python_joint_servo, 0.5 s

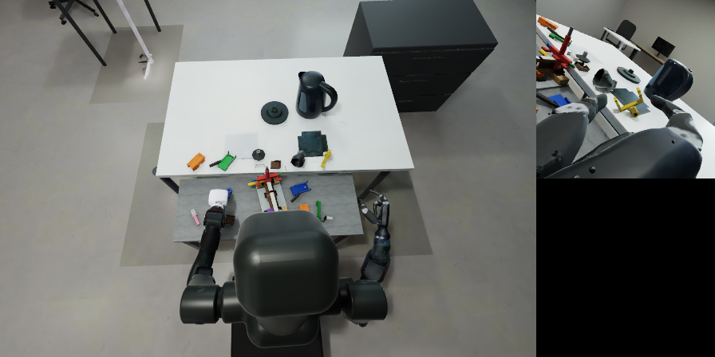R joints 9 -13 -33 -16 9 -10 14, 355 -360 156, 75 66 -2, 57 -64 51, 45, tips -1 95 168, -4 160 182, -10 98 117, -31 99 119, -48 100 120. L joints -15 18 -11 -21 87 6 -61, 407 240 -24, -2 13 -99, 99 -13 -4, 47, tips -8 106 159, -6 176 167, 8 110 110, 33 113 109, 41 114 111. Camera 40 24 1092, 40 1 -92, -2 -100 -2
right.servo_j([0.156, -0.234, -0.581, -0.281, 0.154, -0.168, 0.240])
right.gripper.move(0.045)
right.move_thumb(-0.001, 0.095, 0.168)
right.move_index(-0.004, 0.160, 0.182)
right.move_middle(-0.010, 0.098, 0.117)
right.move_ring(-0.031, 0.099, 0.119)
right.move_little(-0.048, 0.100, 0.120)
left.servo_j([-0.259, 0.313, -0.193, -0.362, 1.513, 0.111, -1.070])
left.gripper.move(0.047)
left.move_thumb(-0.008, 0.106, 0.159)
left.move_index(-0.006, 0.176, 0.167)
left.move_middle(0.008, 0.110, 0.110)
left.move_ring(0.033, 0.113, 0.109)
left.move_little(0.041, 0.114, 0.111)

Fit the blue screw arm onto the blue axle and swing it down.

right.gripper.move(0.050)
right.move_thumb(-0.001, 0.096, 0.168)
right.move_index(-0.004, 0.159, 0.182)
left.servo_j([-0.265, 0.296, -0.195, -0.303, 1.600, 0.079, -1.043])
left.gripper.move(0.054)
left.move_thumb(-0.008, 0.107, 0.159)
left.move_index(-0.006, 0.175, 0.167)
